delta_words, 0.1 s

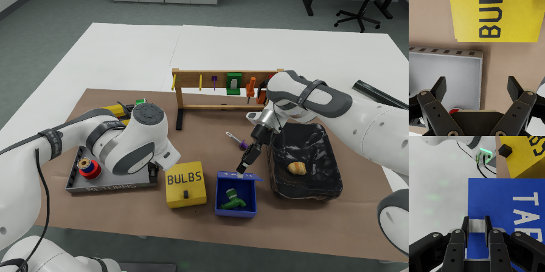R 118 646 323, -55 47 -69, 4 84 54, 23. L -192 687 352, -18 98 10, 11 12 -99, 85. Camera 866, -1 81 58, 100 1 0

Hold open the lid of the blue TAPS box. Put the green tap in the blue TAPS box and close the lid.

R right 5 down 23 near 41 tipaway 16 ccw 1 tipright 2 close 23 L left 57 down 11 away 22 tipaway 1 ccw 29 tipright 6 close 1
